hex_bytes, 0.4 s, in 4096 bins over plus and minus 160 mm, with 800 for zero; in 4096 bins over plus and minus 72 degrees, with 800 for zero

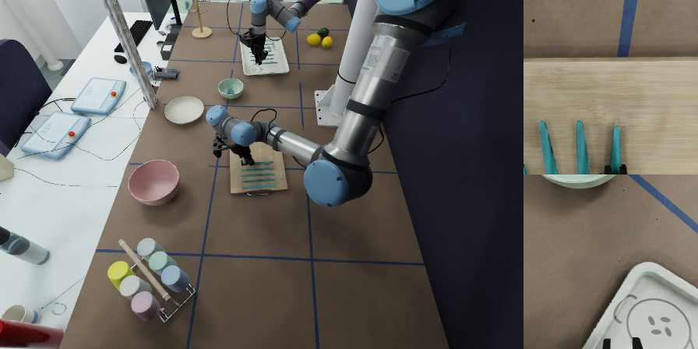R -18 908 1395, 0 100 1, -62 -1 78, 22. L -45 961 729, 37 93 3, -7 0 100, 9. Camera 994, 0 82 57, 100 0 0

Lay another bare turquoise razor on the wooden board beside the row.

3D197493F7FF7FFA4FBFA7FB7F38088047FF7FFFFF
